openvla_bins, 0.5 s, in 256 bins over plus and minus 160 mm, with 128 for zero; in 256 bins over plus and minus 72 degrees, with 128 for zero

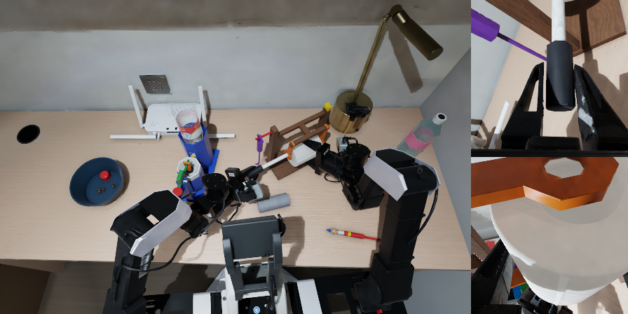R 209 -24 875, -71 -45 55, 17 64 75, 69. L 55 45 836, 66 -49 57, 37 87 32, 20. Camera 851, -5 -46 -88

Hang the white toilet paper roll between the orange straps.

128 128 128 128 128 128 148 157 114 135 128 128 128 0
